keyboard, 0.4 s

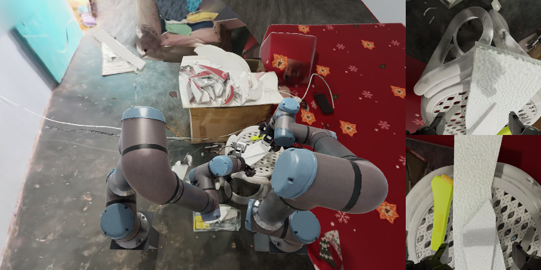R 334 1011 550, -8 100 -4, 41 0 -91, 88. L 229 1022 452, 51 77 39, -61 0 79, 88. Camera 1072, 1 86 51, 100 -1 0

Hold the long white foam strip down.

R> f3 x8 L> x40
